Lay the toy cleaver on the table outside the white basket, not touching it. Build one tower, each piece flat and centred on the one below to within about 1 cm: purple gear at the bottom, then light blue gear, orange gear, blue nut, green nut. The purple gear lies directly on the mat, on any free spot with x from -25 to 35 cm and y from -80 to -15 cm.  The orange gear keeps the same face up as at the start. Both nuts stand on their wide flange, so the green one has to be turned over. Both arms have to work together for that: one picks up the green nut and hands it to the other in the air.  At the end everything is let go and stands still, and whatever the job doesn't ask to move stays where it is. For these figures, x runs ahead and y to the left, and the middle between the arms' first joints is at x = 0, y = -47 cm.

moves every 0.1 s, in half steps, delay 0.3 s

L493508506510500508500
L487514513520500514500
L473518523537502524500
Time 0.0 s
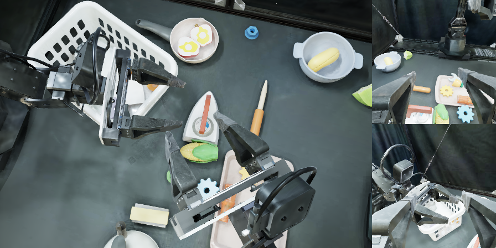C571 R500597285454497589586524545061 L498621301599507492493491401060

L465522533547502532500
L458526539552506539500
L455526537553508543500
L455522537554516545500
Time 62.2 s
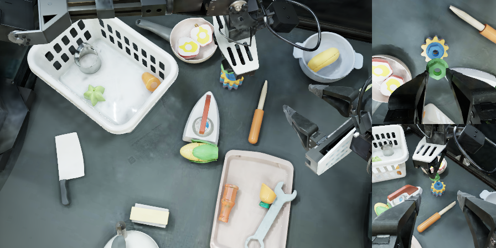C571 R544627306444536574579497561049 L521658338511599502528498404023

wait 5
L517510502
L530518505504500499490
L524524505
L512526499
L505522495
L503520493
L499520494
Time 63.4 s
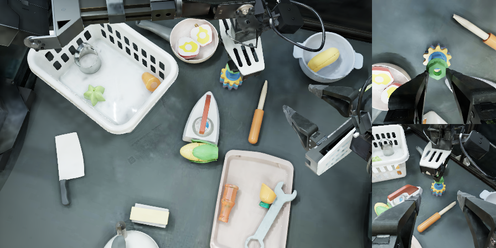C571 R544627306444536574579497561049 L524661339512599503529500404023

L495522495
L494518493
L494512493
L494510493
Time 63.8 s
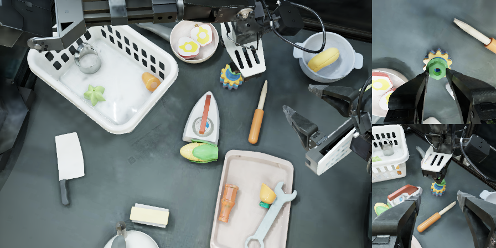C571 R544627306444536574579497561049 L526663340513599504529500404023

L494508493
L494508493
L494508493
L497504495
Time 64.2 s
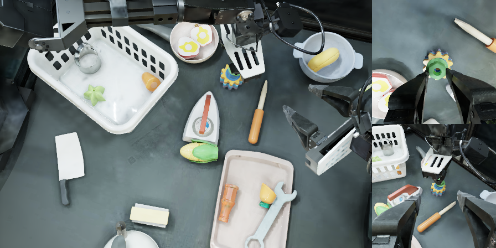C571 R544627306444536574579497561049 L526664340513599504529500404023

L499502496
L499500496
L497502497
hold
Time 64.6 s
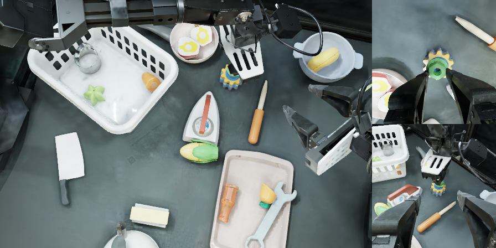C571 R544627306444536574579497561049 L525665340512599504529500404023

L499500496500500500515
L499500496500500500515
L500500498500500500511
L502496501
L503496503
L503496503
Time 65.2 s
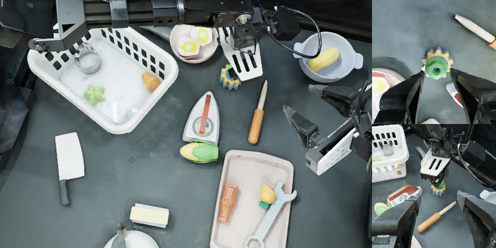C571 R544627306444536574579497561049 L525666339512599504528500404036

L502496500
L500470502
L500444502
L487398499
L474364494
L446356490501500494500
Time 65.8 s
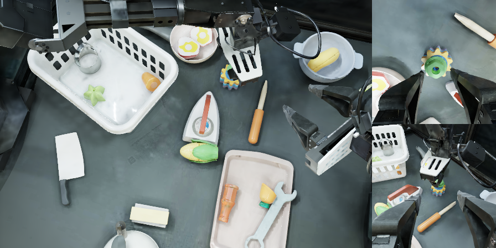C571 R544627306444536574579497561049 L524665339510599503528500404037

L423370485
L424408483
L437436486
L463468492
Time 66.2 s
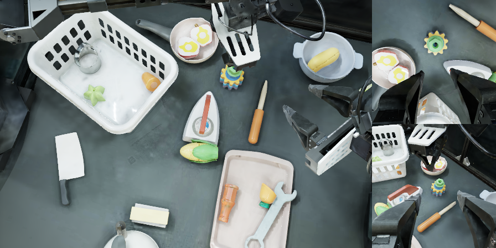C571 R544627306444536574579497561049 L518646338511599503528500404037

L482484494
L493494497
L496496499
L497494497
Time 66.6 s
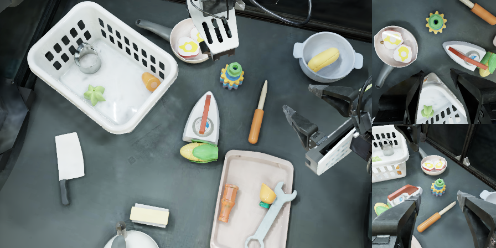C571 R544627306444536574579497561049 L509636336512599504529500404037

L498494499
L498496499
hold
hold
hold
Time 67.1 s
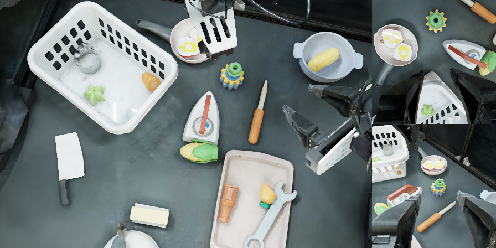C571 R544627306444536574579497561049 L508635336512599503529500404037

hold
hold
hold
hold
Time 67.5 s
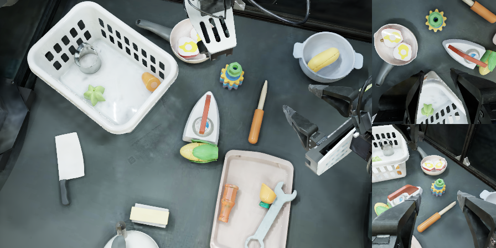C571 R544627306444536574579497561049 L508635336512599503529500404037

hold
hold
hold
hold
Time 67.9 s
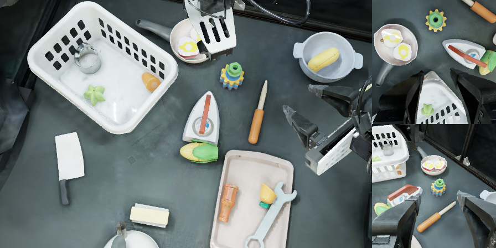C571 R544627306444536574579497561049 L508635336512599503529500404037

hold
hold
hold
hold
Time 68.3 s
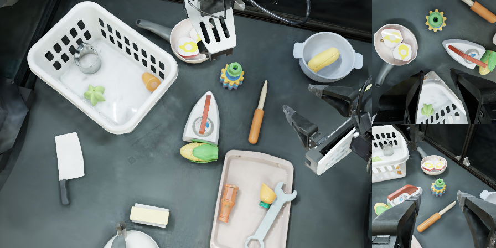C571 R544627306444536574579497561049 L508635336512599503529500404037

done
